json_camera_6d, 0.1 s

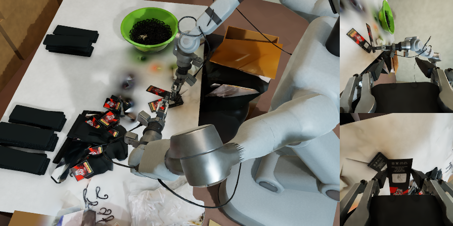R 24 -83 1321, -23 75 62, -37 52 -77, 63. L -8 -46 1054, 29 -67 69, 14 -68 -72, 82. Camera 1192, 1 -51 -86
{"right": {"position": [0.024, -0.083, 1.321], "rotation": [0.902, 0.404, -0.153, -0.366, 0.524, -0.769], "gripper": 0.063}, "left": {"position": [-0.008, -0.046, 1.054], "rotation": [-0.947, -0.306, 0.103, 0.142, -0.679, -0.720], "gripper": 0.082}}

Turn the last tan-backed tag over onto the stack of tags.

{"right": {"position": [0.024, -0.081, 1.328], "rotation": [0.950, 0.311, -0.039, -0.237, 0.632, -0.738], "gripper": 0.059}, "left": {"position": [-0.008, -0.046, 1.054], "rotation": [-0.947, -0.306, 0.103, 0.142, -0.679, -0.720], "gripper": 0.082}}
